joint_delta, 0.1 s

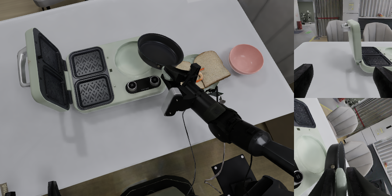R joints 23 81 -37 0 -27 -60, 391 -138 213, 90 36 -24, 38 -39 84, 12. L joints -1 -2 3 6 5 -6, 184 284 193, 100 -5 -4, -5 -100 -2, 83. Camera 139 1 760, 33 -10 -94, -28 -96 0

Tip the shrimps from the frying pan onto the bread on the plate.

R528601475507421370488
